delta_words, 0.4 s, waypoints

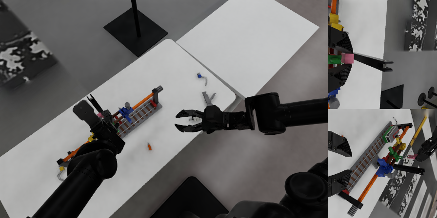R 60 794 280, -83 52 19, 14 -12 98, 26. L -259 768 291, -40 71 58, 77 -8 63, 17. Camera 1053, 0 92 39, 100 0 0

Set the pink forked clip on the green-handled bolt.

R right 22 up 8 away 32 tipnear 7 cw 1 tipright 1 open 1 L left 3 down 16 away 22 ccw 3 tipleft 3 close 17
